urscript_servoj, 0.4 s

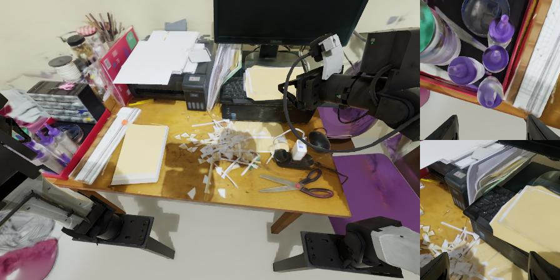R joints 17 61 50 -13 -21 -8, 323 -150 272, 71 59 -39, 63 -77 -2, 63. L joints 69 81 76 -69 19 50, 154 562 200, 40 12 -91, 28 -96 -1, 52. Camera -83 0 562, 59 10 -80, 10 -99 -5
servoj([0.2926, 1.0686, 0.8694, -0.2277, -0.3713, -0.1391]) # right
rq_move(92) # right
servoj([1.2091, 1.4113, 1.3214, -1.2067, 0.3327, 0.8802]) # left
rq_move(120) # left

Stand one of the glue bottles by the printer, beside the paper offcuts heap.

servoj([0.2923, 1.0526, 0.8864, -0.2325, -0.3812, -0.1394]) # right
rq_move(89) # right
servoj([1.2142, 1.4193, 1.3125, -1.2080, 0.3539, 0.8994]) # left
rq_move(121) # left
